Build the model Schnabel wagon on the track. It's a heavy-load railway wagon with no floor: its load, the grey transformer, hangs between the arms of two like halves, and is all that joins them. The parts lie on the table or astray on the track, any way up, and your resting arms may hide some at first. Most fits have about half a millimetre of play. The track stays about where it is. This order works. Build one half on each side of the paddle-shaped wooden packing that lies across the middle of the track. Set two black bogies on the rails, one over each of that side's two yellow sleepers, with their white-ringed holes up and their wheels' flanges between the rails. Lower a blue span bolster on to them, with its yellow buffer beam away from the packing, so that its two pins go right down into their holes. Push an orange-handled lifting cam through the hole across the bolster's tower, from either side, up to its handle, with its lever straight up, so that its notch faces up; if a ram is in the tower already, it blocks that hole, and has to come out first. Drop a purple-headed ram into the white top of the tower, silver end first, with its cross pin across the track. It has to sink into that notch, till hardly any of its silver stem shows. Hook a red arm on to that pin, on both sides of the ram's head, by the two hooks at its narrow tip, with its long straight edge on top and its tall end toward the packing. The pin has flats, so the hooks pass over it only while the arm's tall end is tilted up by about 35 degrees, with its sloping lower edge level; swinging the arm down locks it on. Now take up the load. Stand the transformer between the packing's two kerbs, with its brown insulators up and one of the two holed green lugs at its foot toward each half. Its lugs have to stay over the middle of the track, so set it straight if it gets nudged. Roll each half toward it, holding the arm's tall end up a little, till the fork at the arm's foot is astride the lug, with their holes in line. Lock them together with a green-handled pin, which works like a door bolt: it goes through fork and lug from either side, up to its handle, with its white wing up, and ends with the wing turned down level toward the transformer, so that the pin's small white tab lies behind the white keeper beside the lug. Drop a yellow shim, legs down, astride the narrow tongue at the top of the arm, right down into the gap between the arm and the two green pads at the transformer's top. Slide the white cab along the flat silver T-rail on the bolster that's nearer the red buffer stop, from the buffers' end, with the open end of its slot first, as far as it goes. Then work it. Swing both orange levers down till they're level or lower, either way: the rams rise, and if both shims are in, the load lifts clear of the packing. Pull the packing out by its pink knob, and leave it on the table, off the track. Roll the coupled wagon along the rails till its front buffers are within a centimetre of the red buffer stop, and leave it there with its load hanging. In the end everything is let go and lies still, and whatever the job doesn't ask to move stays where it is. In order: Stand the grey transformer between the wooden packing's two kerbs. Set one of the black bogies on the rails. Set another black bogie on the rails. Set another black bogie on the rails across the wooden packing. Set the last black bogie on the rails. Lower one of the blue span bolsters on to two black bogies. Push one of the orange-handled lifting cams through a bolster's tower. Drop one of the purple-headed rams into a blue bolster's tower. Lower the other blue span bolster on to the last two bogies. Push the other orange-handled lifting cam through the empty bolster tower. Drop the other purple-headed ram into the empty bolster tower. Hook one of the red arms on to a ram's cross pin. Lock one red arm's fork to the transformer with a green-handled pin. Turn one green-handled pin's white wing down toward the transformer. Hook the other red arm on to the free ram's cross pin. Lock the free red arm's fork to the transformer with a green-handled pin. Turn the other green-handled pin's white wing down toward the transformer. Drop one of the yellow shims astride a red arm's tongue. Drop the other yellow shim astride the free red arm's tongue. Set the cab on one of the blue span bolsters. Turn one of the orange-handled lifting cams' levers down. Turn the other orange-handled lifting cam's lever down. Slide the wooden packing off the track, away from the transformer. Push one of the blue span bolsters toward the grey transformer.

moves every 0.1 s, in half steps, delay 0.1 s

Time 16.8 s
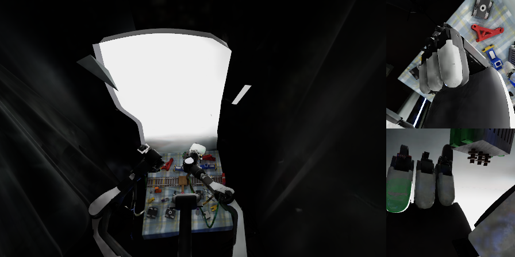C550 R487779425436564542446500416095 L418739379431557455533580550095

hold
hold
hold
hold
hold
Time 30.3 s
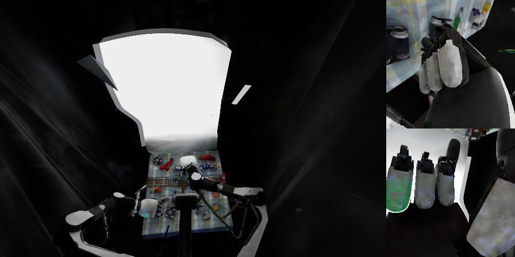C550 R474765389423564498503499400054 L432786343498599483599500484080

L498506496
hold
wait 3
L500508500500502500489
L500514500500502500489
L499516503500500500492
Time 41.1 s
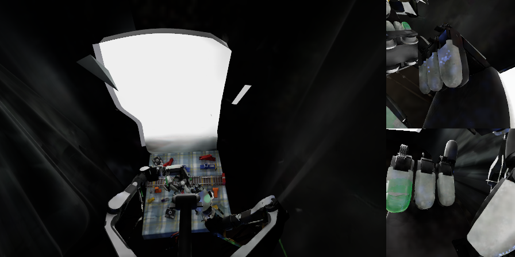C550 R482737353408527529518594470069 L478743359546451426585500553052

R487506520
R486506521
R488504517
R489504514
R492502511
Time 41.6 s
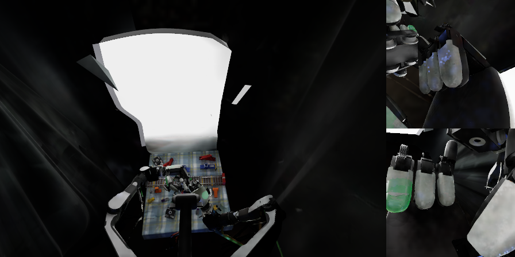C550 R480739357408527528518594470069 L478743359546451426585500553052

R494502510
R492502511
R493502513
R495500507
R496498502
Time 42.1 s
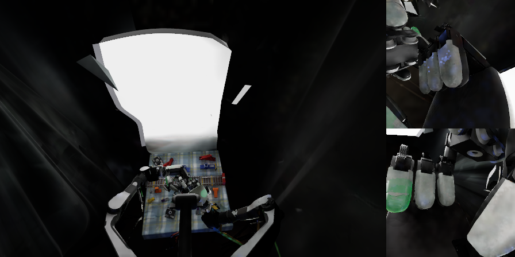C550 R479740359408527528518594470069 L478743359546451426585500553052

hold
hold
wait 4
R500500500500498500470
R500500500499498498470
R501500502499500498478
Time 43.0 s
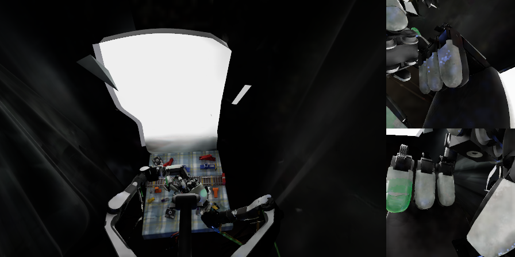C550 R478740359408527527519594470056 L478743359546450427585500553052

R501498502500500500488
R501498502500500500488
R501498502500500500489
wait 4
L499502498500500500518
L499500498500500500518
L492494511500500500512
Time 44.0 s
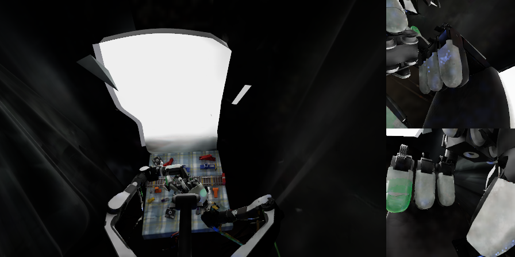C550 R478740359408528527519593470056 L478743359546450427585500553056

L485486523502502499508
L478484538502500499506
L479484539502498499505
L484490535
L488494526
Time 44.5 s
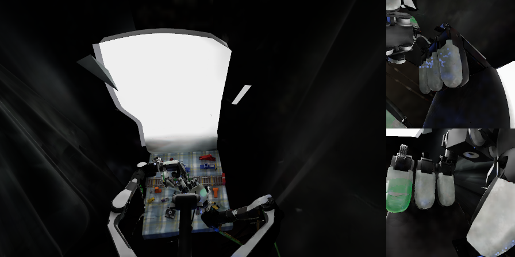C550 R478740359408528527519593470056 L473740366546450426585500553060

L493496521
L493496517
L495496516
L495494516
L496494515
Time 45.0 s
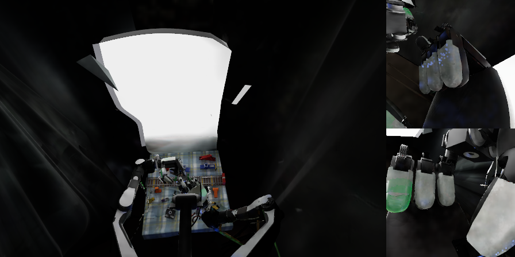C550 R478740359408528527519593470056 L471739370546450426585501552061

L496496513
L499498507
L503500505
hold
hold
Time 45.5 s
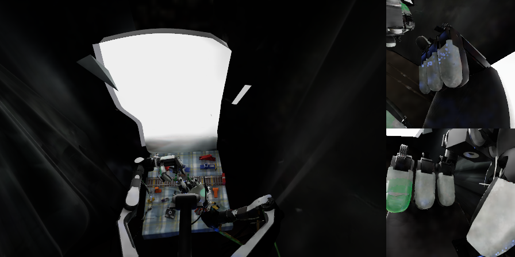C550 R478740359408528527519593470056 L470739371546451426585500553061

hold
hold
hold
L471500505502492504507
L443504511504484509507
L418504514505478511506
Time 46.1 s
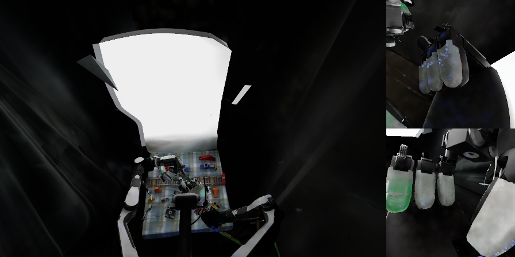C550 R478740359408528527519593470056 L468739372548452427584501555063

L408504517508472516510
L410504516512470519509
L433500509507478514508
R473500513504488496490 L436502507507478514510
R446500527509478491490 L437508509511474517509
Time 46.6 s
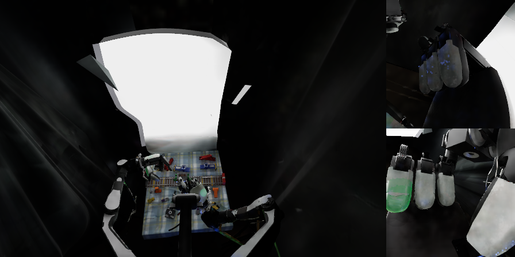C550 R477740359407528524520593471056 L451740376568465435570504571069

R454500529509484491490 L449506505507480514507
R465500529505482484490 L443504506506478517509
R465502529502474477490 L437510509511474521508
R463500534501474470490 L433516509511472526511
R470500542498478470490 L428516509511470526509
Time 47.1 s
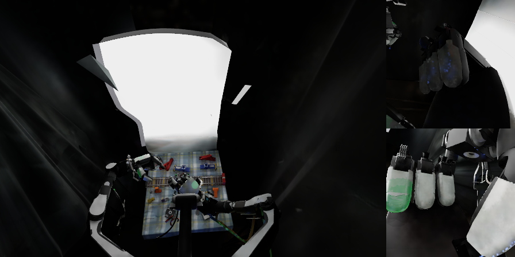C550 R465741364409541504540589480056 L439743378583483447554507584076

R467502537494480470490 L430518508510470529511
R463502534491482469490 L432522507508472530509
R462504532484486468490 L434526506507474532511
R462504532482490469490 L434530506507474532509
R463504529479496468490 L436538507505476533511
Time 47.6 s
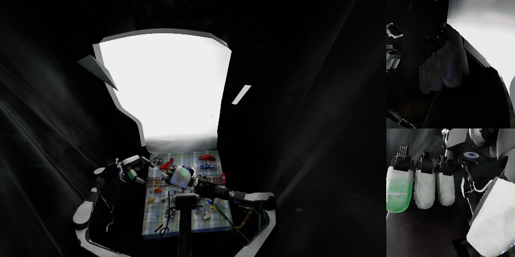C550 R457743370424563483565573478056 L425750381594509467532510594084

R462506528478500469490 L438544506501476533509
R463506525478504473490 L445554505499480534507
R464506522479508477490 L448558504498484532506
R472504516483506484490 L463546503498488523505
R475504512485508487490 L470550502494492519505
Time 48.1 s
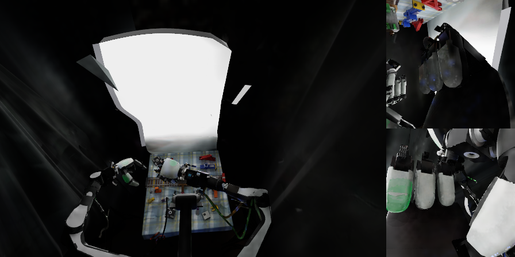C550 R450745375438573470578551464056 L412762383592535482514514598089

R478506513486512485490 L469560504492492520500
R475508512483512484490 L466572508492492524500
R480502505489506492490 L479550504495496516500
R479502508492510493490 L487552502493498513500
R479506508485514492490 L487564502490498512500
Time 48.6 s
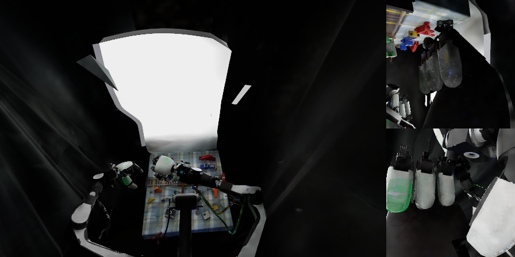C550 R446747378443575468579539452055 L407773384587546483508521598089

R478508509481516489490 L483580502489498514500
R481504503487510493490 L491558500492500511500
R477506507487516491490 L499528498496500504500
R474512511481524489490 L502508499
R470518517483532488490
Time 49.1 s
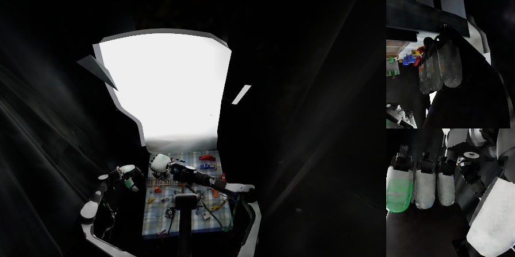C550 R442750380443574464572524435055 L405784384584551481506526596089

R468522516485532487490
R468528512486534489490
R466532508483536493490
R468536507487536493490
R468538507488538495490
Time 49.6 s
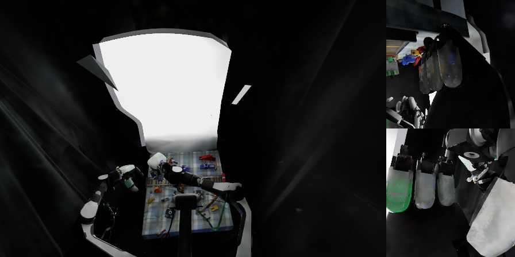C550 R436756384438573472550509414055 L405784384584551481506526596090

R470544506491538496490
R470548506492538497490
R471556505494540496490
R471564505494540496490
R474568502496534493490
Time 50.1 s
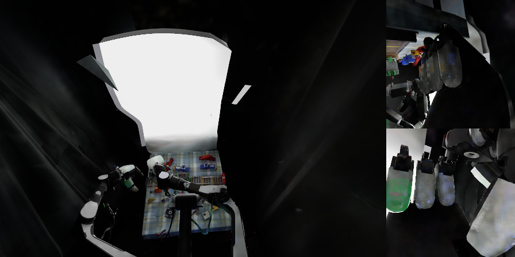C550 R431768388432573489518502402055 L405784384584551481506526596090

R477564498496526493490
R479552495497520495490
R482542496497516495490
R488524499500510496490
R490518498
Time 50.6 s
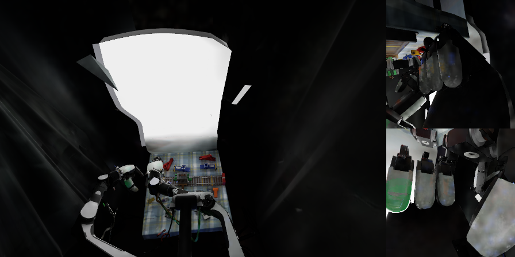C550 R429781388436576498503499400055 L405784384584551481506526596090

R495518498
R497520499
R499518498
R499516498
R497516499
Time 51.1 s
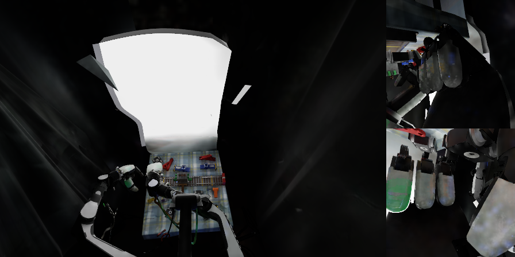C550 R428785387436577498502499400055 L405784384584551481506526596090

R497516499
R498510501
R497504499
hold
hold
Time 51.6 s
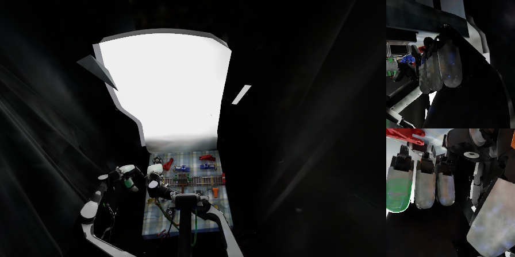C550 R428787387436577498502499400055 L405784384584551481506526596090

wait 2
R500494504
R500492504
R500498504499502498490
R501506502
R500508500
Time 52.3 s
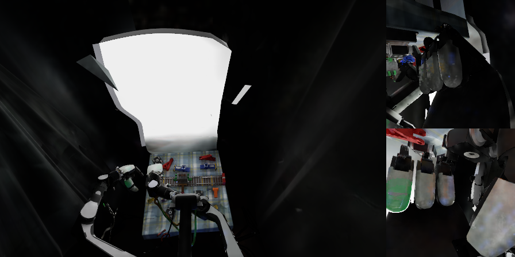C550 R428787388436577499501499400055 L405784384584551481506526596090

R499510498
R499512498
R499508498
R501504497
hold
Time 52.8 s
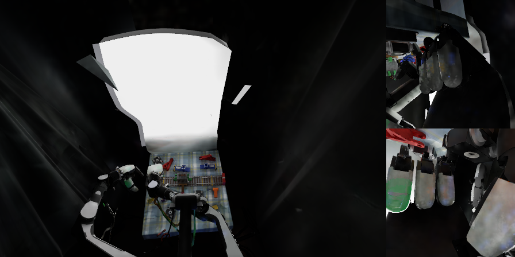C550 R428789388436577499501499400055 L405784384584551481506526596090

hold
hold
hold
hold
hold
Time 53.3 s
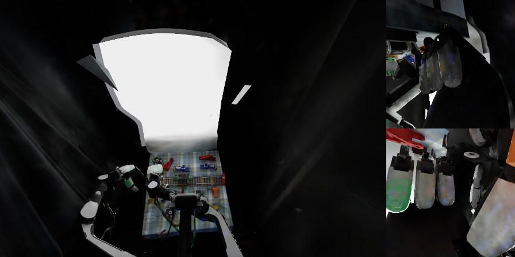C550 R428789387436577498501499400055 L405784384584551481506526596090

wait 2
R502486504
R504474507
R502476508
R502484508
R504494504
R504498503
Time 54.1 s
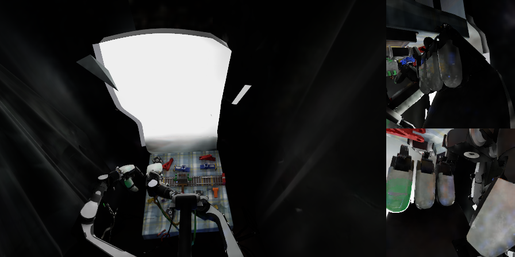C550 R428786388436577498501499400055 L405784384584551481506526596090

R504498503
R502498504
R502498504
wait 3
R500498500
R501496497500502500490
R498502496
R496510497
R496512496
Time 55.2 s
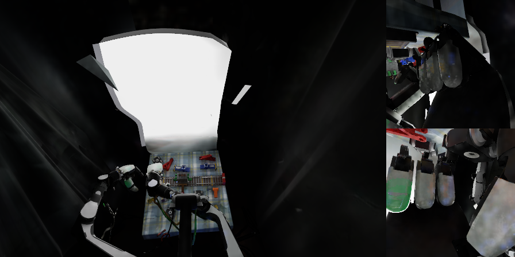C550 R428786389436577499500499400055 L405784384584551481506526596090

R497516495
R496516493
R497518495
R500518496
R497512495
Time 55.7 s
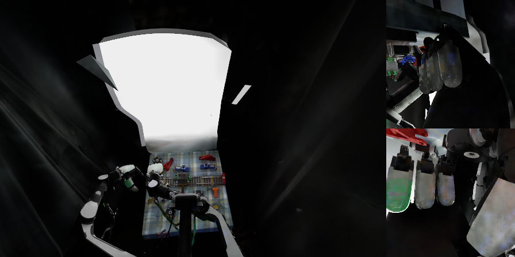C550 R428788389436577499500499400055 L405784384584551481506526596090

R497508495
R497506495
R499506494
R499506494
R499504498
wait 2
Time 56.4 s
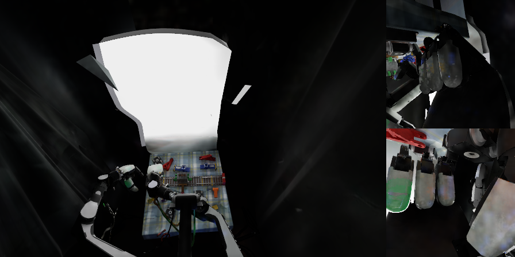C550 R428789388436577499500499400055 L405784384584551481506526596090

hold
hold
R503488501
R504476503
R504480503
R504484509
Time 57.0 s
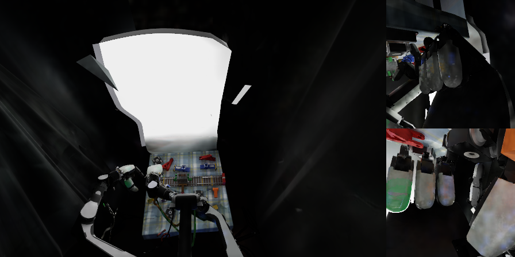C550 R427787387436577498501498400055 L405784384584551481506526596090

R506492508
R505494506
R503494505
R503496505
R503496505
R502496504
R502496504
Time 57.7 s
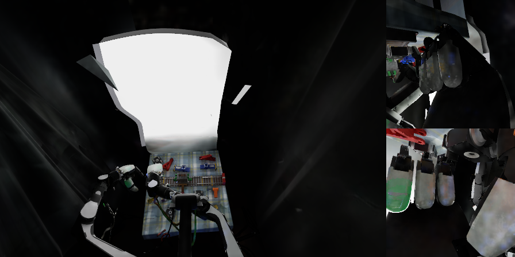C550 R428787388436577499500499400055 L405784384584551481506526596090

hold
hold
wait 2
R499498498
R498494496
R498496496
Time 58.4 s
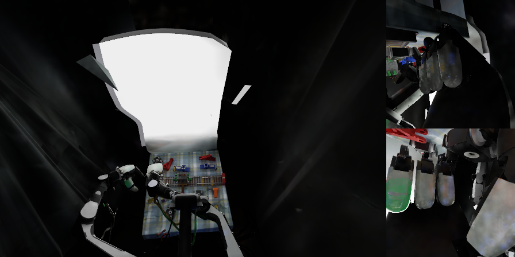C550 R428786388436577499500499400055 L405784384584551481506526596090

hold
R499506498
R498512496497500499490
R498514496
R498516496
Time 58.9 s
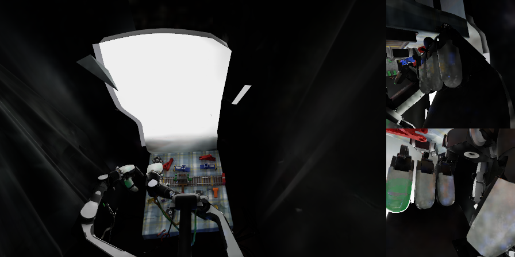C550 R428786388436577499500498400055 L405784384584551481506526596090

R496516493
R496516493
R497516495
R497512495
R497508495
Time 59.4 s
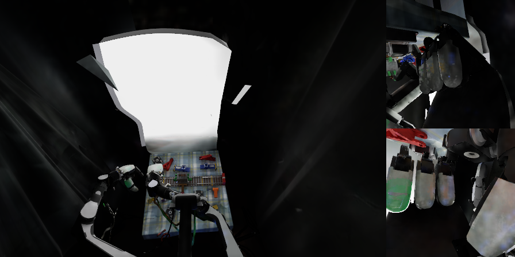C550 R428789388437577498500498400055 L405784384584551481506526596090

R497506495
R498504496
R498504496
R498504496
R499504498
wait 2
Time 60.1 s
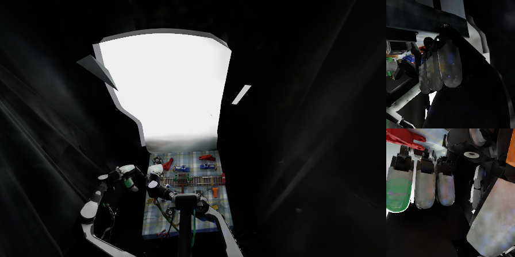C550 R428789387437577498500498400055 L405784384584551481506526596090

hold
hold
R500500500500498500521
R500500500500498500521
R500500500500500500514
R500500500500500500509
